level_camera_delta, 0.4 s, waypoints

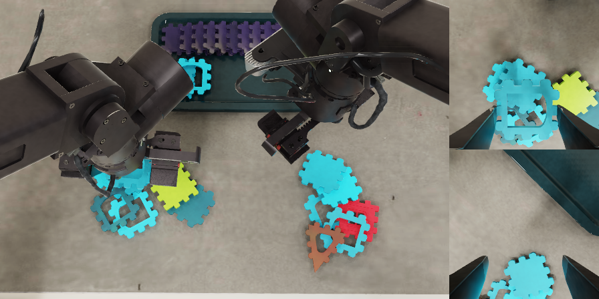R 101 638 284, -13 99 1, 74 9 66, 66. L -115 635 234, -4 99 16, 100 5 -8, 52. Camera 701, 0 93 37, 100 0 0

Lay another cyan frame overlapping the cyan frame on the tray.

R541500468495455497499 L570499604501495511489
